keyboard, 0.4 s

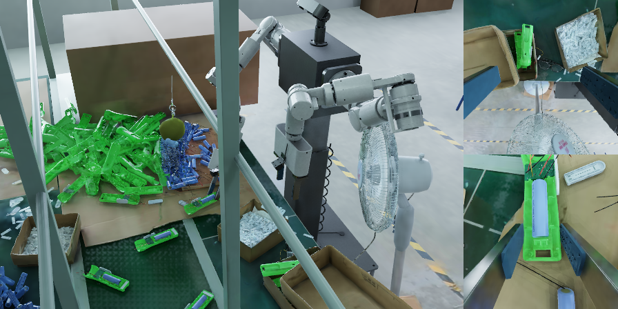R -74 1252 1538, -35 80 -49, -63 19 75, 41. L 173 924 1180, -3 100 -1, -37 -1 93, 94. Camera 1289, 0 56 83, 100 0 0

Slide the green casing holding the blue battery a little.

R> a4 f5 s20 k1 e10 l1 x41
